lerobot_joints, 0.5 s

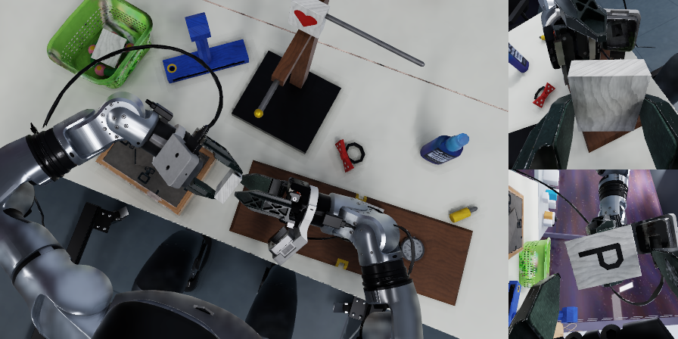R joints -42 -44 36 5 -86 -49 -52, 227 17 145, -11 98 13, -40 -17 90, 78. L joints -53 74 -47 -12 -47 -11 -61, 225 43 150, -13 -89 -44, -90 29 -33, 44. Camera 133 -37 833, 18 7 -98, 37 -93 0
{"right_j1.pos": -41.6, "right_j2.pos": -44.0, "right_j3.pos": 36.0, "right_j4.pos": 4.5, "right_j5.pos": -86.4, "right_j6.pos": -49.3, "right_j7.pos": -51.6, "right_grip.pos": 95, "left_j1.pos": -53.1, "left_j2.pos": 73.8, "left_j3.pos": -47.4, "left_j4.pos": -11.9, "left_j5.pos": -47.1, "left_j6.pos": -10.6, "left_j7.pos": -61.5, "left_grip.pos": 54}

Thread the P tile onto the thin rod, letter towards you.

{"right_j1.pos": -42.1, "right_j2.pos": -40.8, "right_j3.pos": 36.6, "right_j4.pos": 3.6, "right_j5.pos": -84.7, "right_j6.pos": -48.8, "right_j7.pos": -47.3, "right_grip.pos": 84, "left_j1.pos": -53.1, "left_j2.pos": 73.8, "left_j3.pos": -47.4, "left_j4.pos": -11.9, "left_j5.pos": -47.1, "left_j6.pos": -10.6, "left_j7.pos": -61.5, "left_grip.pos": 41}
